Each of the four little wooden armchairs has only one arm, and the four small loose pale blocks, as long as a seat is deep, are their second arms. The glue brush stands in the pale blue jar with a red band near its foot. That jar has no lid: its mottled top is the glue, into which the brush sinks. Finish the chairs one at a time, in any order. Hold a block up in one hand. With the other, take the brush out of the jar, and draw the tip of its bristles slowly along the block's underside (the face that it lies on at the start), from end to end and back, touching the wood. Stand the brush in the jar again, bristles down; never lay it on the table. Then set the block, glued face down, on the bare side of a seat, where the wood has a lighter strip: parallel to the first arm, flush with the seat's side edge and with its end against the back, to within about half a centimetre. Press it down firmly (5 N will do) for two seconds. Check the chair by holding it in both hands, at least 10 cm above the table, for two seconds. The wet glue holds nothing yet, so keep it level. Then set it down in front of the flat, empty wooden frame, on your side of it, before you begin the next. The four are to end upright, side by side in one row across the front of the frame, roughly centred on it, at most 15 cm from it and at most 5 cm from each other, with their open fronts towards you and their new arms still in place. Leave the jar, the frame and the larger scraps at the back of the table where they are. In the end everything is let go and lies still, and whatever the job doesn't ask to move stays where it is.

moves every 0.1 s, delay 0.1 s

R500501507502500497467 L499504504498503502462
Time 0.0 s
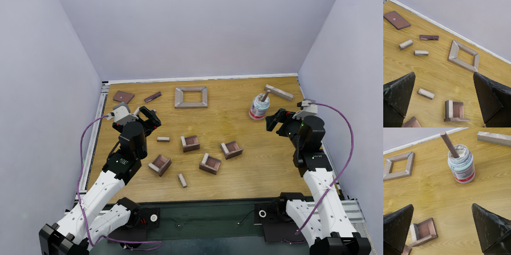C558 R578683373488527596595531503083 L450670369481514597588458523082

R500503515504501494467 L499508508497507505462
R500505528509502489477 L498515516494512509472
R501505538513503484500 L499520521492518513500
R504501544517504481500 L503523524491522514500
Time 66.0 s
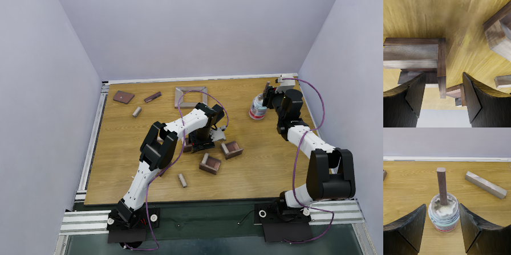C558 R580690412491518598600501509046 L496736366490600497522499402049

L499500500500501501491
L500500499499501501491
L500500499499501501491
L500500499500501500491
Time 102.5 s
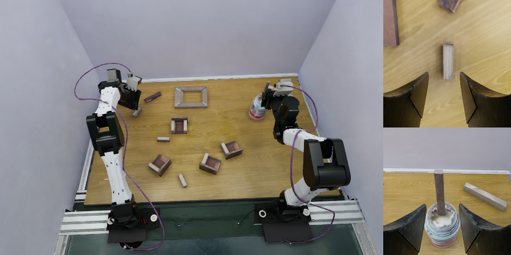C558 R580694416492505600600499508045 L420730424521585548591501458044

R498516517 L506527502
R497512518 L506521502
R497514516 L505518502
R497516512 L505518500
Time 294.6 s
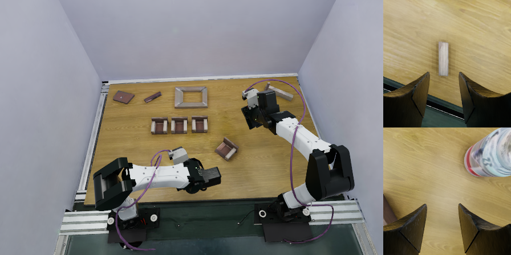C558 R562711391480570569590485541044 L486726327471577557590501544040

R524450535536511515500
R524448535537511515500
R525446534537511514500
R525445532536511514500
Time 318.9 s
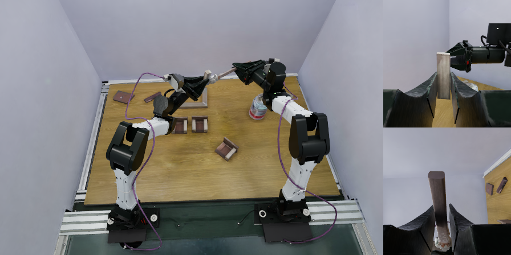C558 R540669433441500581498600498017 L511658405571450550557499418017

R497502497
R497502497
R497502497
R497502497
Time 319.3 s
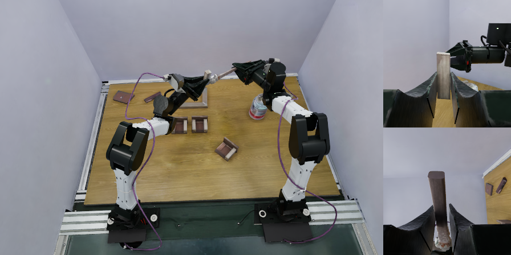C558 R540669433441500581498600498017 L511658405571450550557499418017

R497501497
R497500498
R498500498
R497500498
R497500498
R498500498
R498500498
R498500498
R497500498
R498500498
R498500498
R498500498499498501490
R498499498498498502490
R498498498497498504490
R499498498496498505490
R499498498495498506490
R499497499495499507490
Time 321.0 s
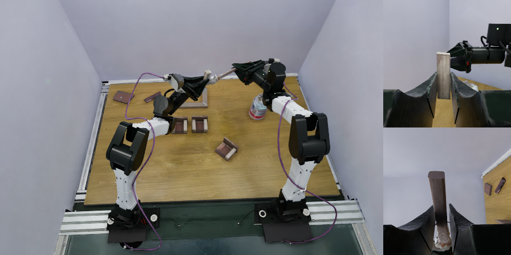C558 R540669433441501581499600498017 L511658405571450550557500418017

R500497499494499508490
R500496499494499509490
R500496499494499509490
R500496500494499509490
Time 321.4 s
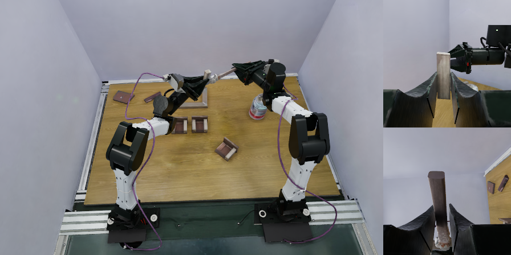C558 R540669433441501581495600496017 L511658405571449549557500418017

R500495500494499509490 L500502500
R501495500494499509490 L500502500
R501495500494499509490 L500503500
R501495500494500509490 L501503500
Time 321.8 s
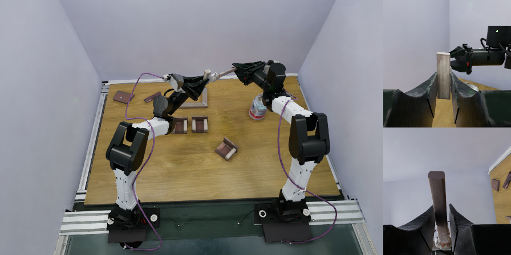C558 R540669433441501581491599492017 L511658405571449549557500418017

R501495501494500508490 L501503500
R501495501495500508490 L501503501
R501495501495500508490 L501503500
R500494501494500509490 L501503500
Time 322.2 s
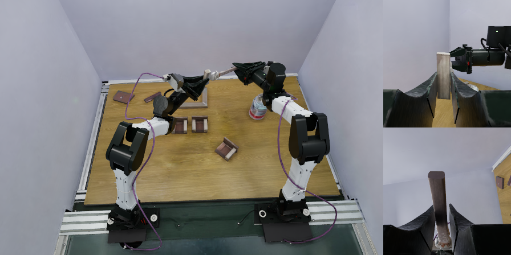C558 R540668433441501580486598488017 L511658405570449549557500418017

R500494500494500509490 L501503500
R500494500494499509490 L501503500
R499494500495499509490 L501503500
R499494500495499508490 L501503500
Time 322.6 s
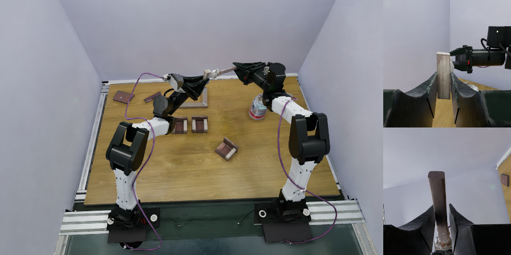C558 R540668433441501581481597485017 L511657405570449550557500418017

R499494500495499509490 L501503500
R499494500495499509490 L501503500
R498494500495499509490 L501503500
R497494500495499509490 L501502500
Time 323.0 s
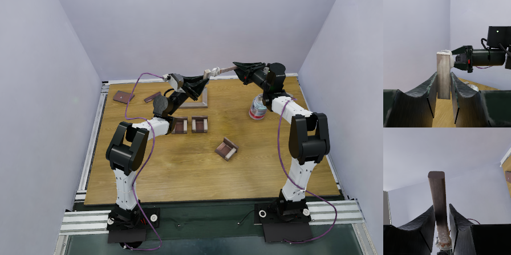C558 R540667433441501580477596481017 L511658405570449550558499418017

R497494500496499507490 L501502499
R497495500497499506490
R497495500498499504490
R497495500498499504490
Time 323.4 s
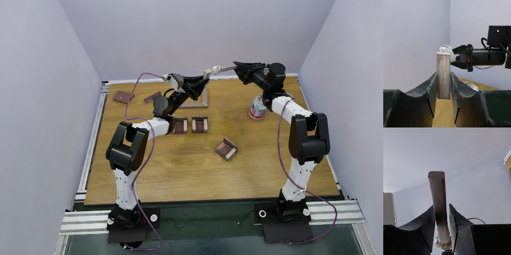C558 R540667433441501580474594479017 L511658405570450550557499418017

R497495499498499504490
R497495500498499504490
R498496500498499504490
R497495500498499504490
R497496500498499503490
R498495500498499503490
R497496500499499503490
R497496500498499503490
R497495500499499503490
R497496500499499503490
R497496500499499503490
R497496500499499503490
R498496500498499503490
R497496500499499503490
R498496500499499503490
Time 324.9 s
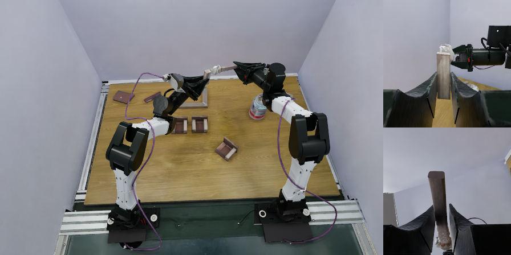C558 R540667433441501580473594478017 L511658405570450550557499418017

R498496500
R498496500
R498496500
R498496500
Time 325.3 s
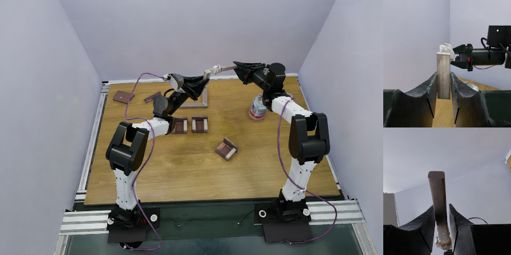C558 R540667433440501580472594478017 L511658405571450550557499418017

R498496500
R498496500
R498497500
R498497500
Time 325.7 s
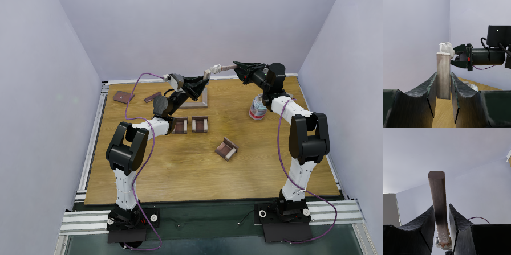C558 R540667433440501580471593477017 L511658405571450550557499418017

R498497500
R509499507
R521501514
R534499517503501494490 L501505498498500503490
R546497518505503488490 L502510495496499506490
R550498516505505486490 L502507493496499506490
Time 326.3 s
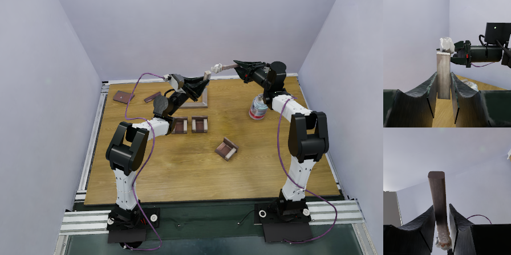C558 R542666434438500578472593478017 L511661405572452551557498418017

R549499513505507480490 L504508487495498510490
R544502509505506476490 L506510482494498514490
R542502505505507473490 L507519479490497518490
R544498503506507471490 L507524480489496520490
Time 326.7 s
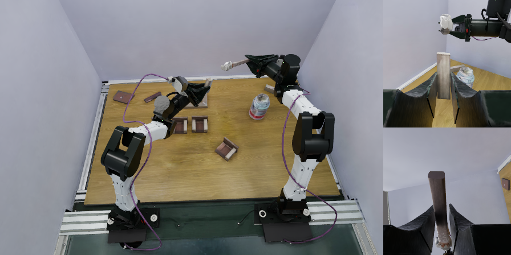C558 R553662438441502581485598486017 L513666400576466555557496418017

R545495500507508470490 L506530483487495521490
R543488497508508469490 L505536487486494522490
R539483493509508469490 L504540488485493523490
R537479491510508469490 L503541487485493523490
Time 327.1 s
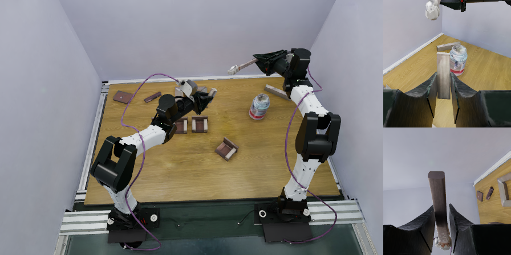C558 R563663440446511584509599493017 L516673393581489558558496419017

R536478490511509469490 L502539486485493523490
R537478491511510468490 L502535486486493523490
R537481492511511468490 L502529488487493522490
R536482492511512468490 L503522489488493521490
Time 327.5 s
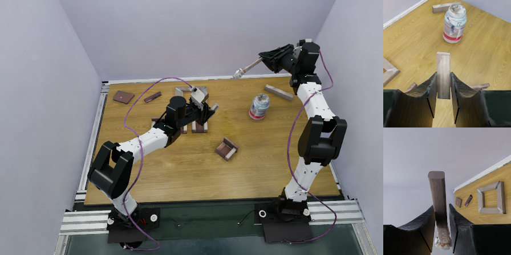C558 R568659437451514586533594503017 L519688385578519559561493421017

R534484491511512468490 L503518490489494520490
R533484490511512468490 L502520489489494521490
R531485489511512468490 L503524489489494521490
R529488489510512468490 L504530489488494522490
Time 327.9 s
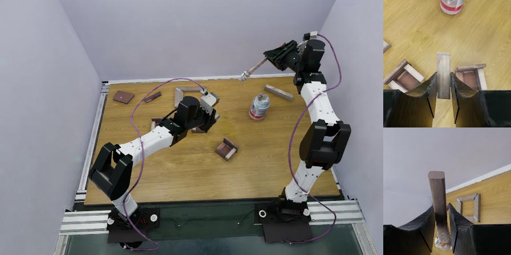C558 R572655436460514590556582512017 L521695379570543557565495424017

R526493488509512468490 L505538488486494523490
R523499488508512468490 L504542487485494524490
R520505489507512470490 L504543486487494521490
R516506490507511472490 L504543486488494518490
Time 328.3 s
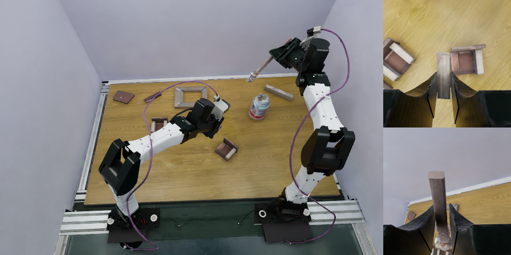C558 R577652433469512594576563516017 L523706372557565549567498425017

R516504492506510476490 L503537489491494514490
R516501492508510474490 L505533493495494509490
R517498491510511473490 L507529497499495503490
R515500489512511470490 L508517503502495500490
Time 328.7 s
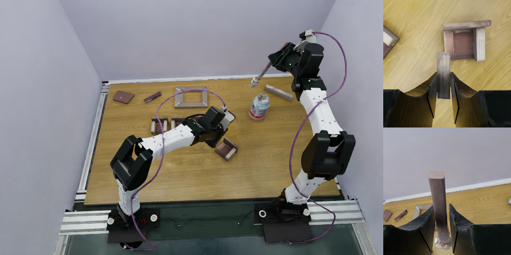C558 R576655431474514596586548516017 L523717366546579542568500427017

R513500489513511469490 L507512506503496498490
R514503490513512469490 L509505511503496498490
R515504492513512470490 L509502512504497497490
R516503494511511476490 L509502511503497497490
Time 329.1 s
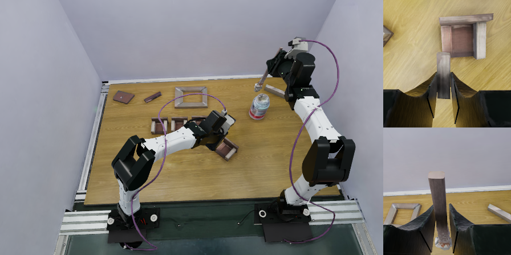C558 R575659428480510598595525517017 L523721364543580541569500428017

R518501496509510482490 L509502511503497497490
R519498497507509488490 L509502511503497497490
R518498497506508492490 L509502511503497497490
R516499496505507494490 L509502511504497497490
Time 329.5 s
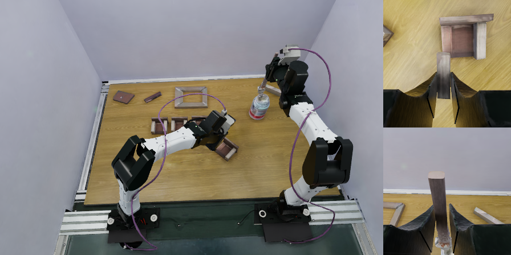C558 R575663427485506599599507514017 L523721364543580541569500428017

R514500496504507494490 L509502511503497497490
R513501496503506495490 L508502510503498498490
R513501496503506495490 L507502508502498498490
R514499496503506496490 L507501508502498498490
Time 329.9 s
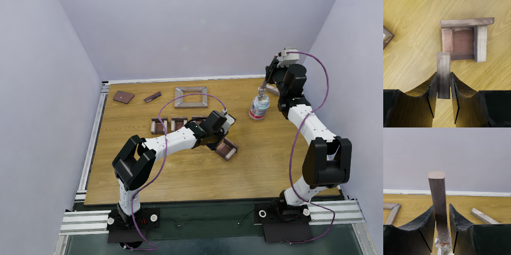C558 R575665427486504599599504513017 L523722365543580542570500428017

R514498497502506496490 L507501508503498498490
R514496497502506496490 L507500508503499498490
R514495497502506497490 L507500508503499498490
R513496497502505497490 L507501507502499498490
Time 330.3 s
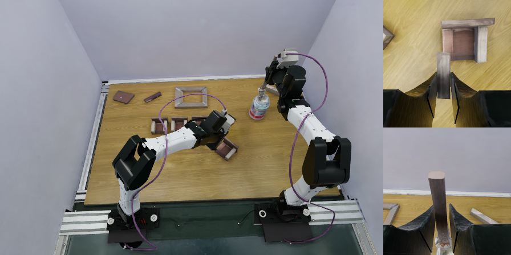C558 R576666427487503599599503513017 L523722365543579543570500429017

R513496497501505497490 L507501507502499498490
R513497497501505497490 L506501507502499498490
R513498496501505497490 L506501507502499498490
R513498496501505497490 L506501507502499498490
R513498496501505497490 L507501507502499498490
R513498496500505497490 L507501507502499498490
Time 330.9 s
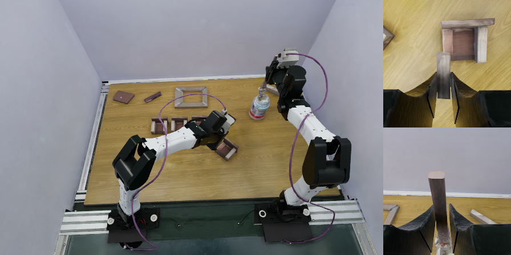C558 R576666427487502599599503513017 L523722365543579543570500429017

R513498496500505497490 L506501506
R511497497500505497490 L505499506
R510499497500505498490 L505499506
R510499497500504498490 L505499505
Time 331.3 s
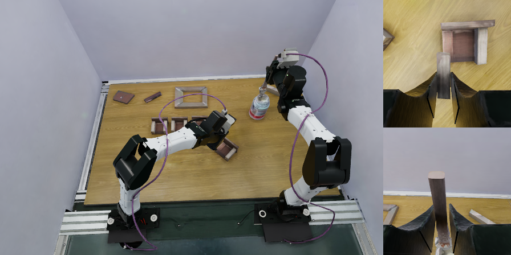C558 R576665427487502599599502513017 L524722365543579543570500429017

R511499497500504498490 L504499506
R510499498500504498490 L504499505
R509499497500504498490 L504499505
R509499497500504498490 L504499505
R510499497500504498490 L504499505
R510499497500504498490 L504499505
R510499497500504498490 L504499505
R510499497500504498490 L503500504
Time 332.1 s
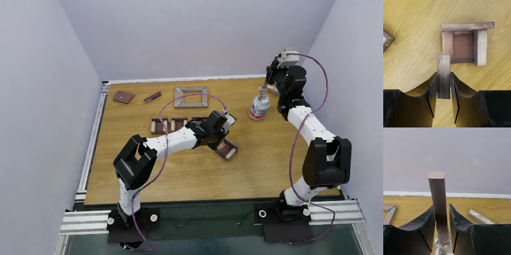C558 R576665427488502599599502512017 L524722366544578544570500429017

R510499497500504498490 L502499503
R508499498500503498490 L502498502
R506500499 L502498502
R504502500 L501498502
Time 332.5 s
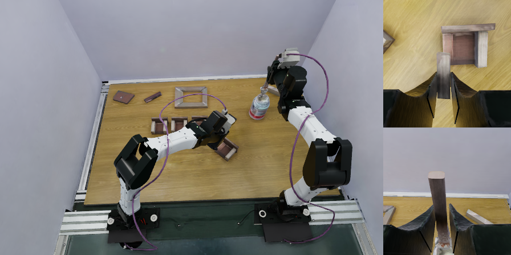C558 R577664426490501599599501510017 L525722366544578544570500429017

R504503500 L501498502
R504503500 L501498502
R505506500 L503502501501499500490
R506508500499502500490 L505505501501498500490
R507514500 L507512501501497500490
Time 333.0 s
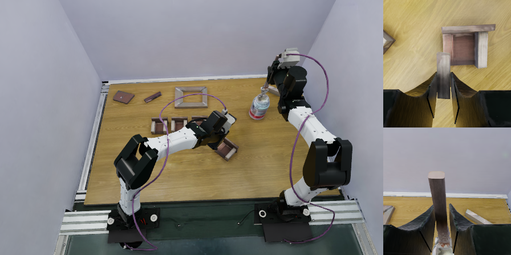C558 R577665426490502599599500510017 L525723366544578545571501429017

R508518500 L509517499
R507522500 L507519500
R507525501 L505520500
R507530503 L502520501
